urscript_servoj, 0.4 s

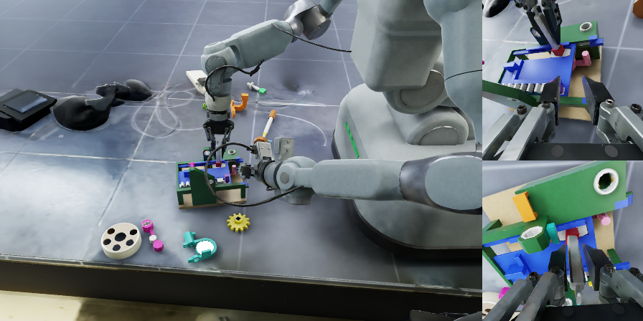R joints -39 71 -14 81 141 39 72, 422 -48 105, 2 23 -97, -100 9 0, 20. L joints 62 -45 20 -93 1 -3 14, 355 38 126, 43 -71 -55, -90 -29 -33, 24. Camera 368 863 873, -1 -76 -65, -100 2 0
servoj([-0.6894, 1.2311, -0.2429, 1.4141, 2.4567, 0.6830, 1.2572]) # right
rq_move(204) # right
servoj([1.0808, -0.7884, 0.3434, -1.6178, 0.0186, -0.0603, 0.2515]) # left
rq_move(194) # left

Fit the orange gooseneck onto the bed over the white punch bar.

servoj([-0.6672, 1.1802, -0.2404, 1.5112, 2.4547, 0.7328, 1.3360]) # right
